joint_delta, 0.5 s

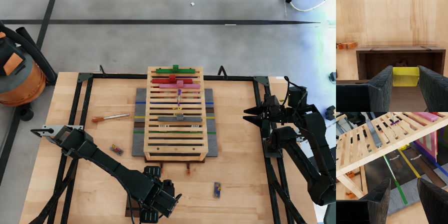R joints -75 19 29 -56 -57 -21, 72 -291 214, 18 91 -37, 90 -30 -30, 30. L joints -30 127 116 -73 -3 -29, -228 66 128, -1 -12 -99, -100 3 0, 26. Camera -297 12 1047, 41 1 -91, 2 -100 0

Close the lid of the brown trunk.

R500500500500500500499 L505521486543495505496
